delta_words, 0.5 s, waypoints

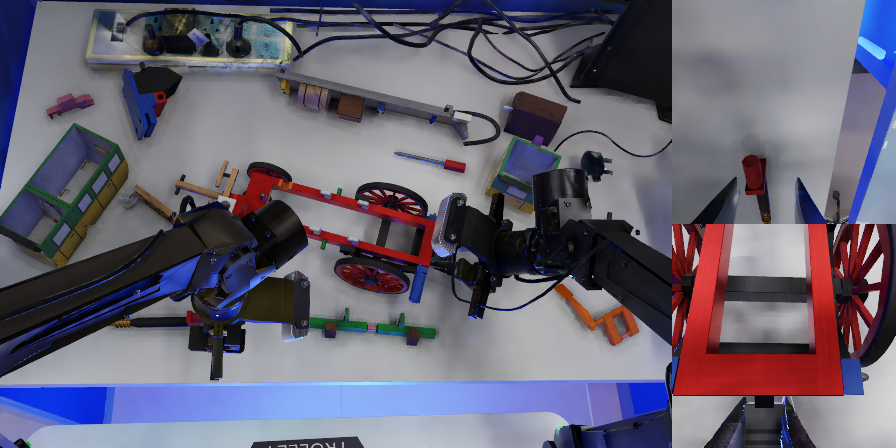R 185 813 291, -68 71 19, 27 0 96, 22. L -97 789 195, -12 99 -3, -1 -3 -100, 35. Camera 856, 5 92 38, 100 -6 0

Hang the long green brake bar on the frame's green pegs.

R right 0 close 22 L right 96 down 12 away 15 cw 3 tipright 37 open 1
